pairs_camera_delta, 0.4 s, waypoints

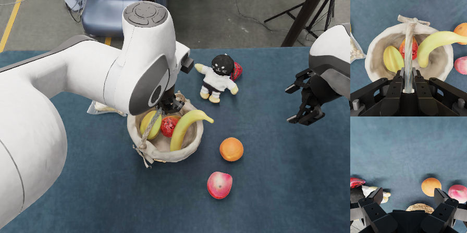R 320 -31 726, -33 35 88, -13 91 -40, 85. L -34 -23 698, 3 42 91, 83 49 -26, 11. Camera 857, -1 -41 -91

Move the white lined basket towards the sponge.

R: position x=+0 y=+0 z=+0 rotation rx=+0.1 ry=+0.0 rz=+0.0 | L: position x=+8 y=-2 z=+9 rotation rx=+0.5 ry=-1.2 rz=-0.2 grip=-11
